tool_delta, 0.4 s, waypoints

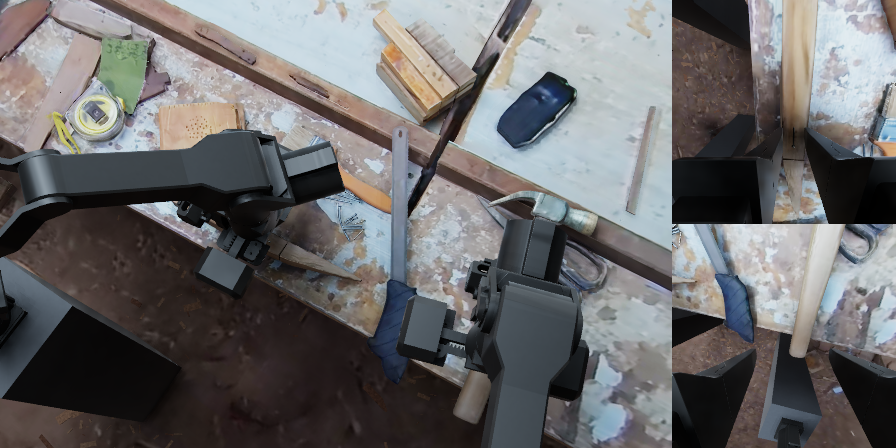R 156 908 104, -1 100 1, 96 1 -26, 68. L -95 1002 265, 0 100 -1, 46 1 89, 19. Camera 1040, 0 96 27, 100 0 0

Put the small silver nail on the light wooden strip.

R500500500499499499501 L500500482501501500496
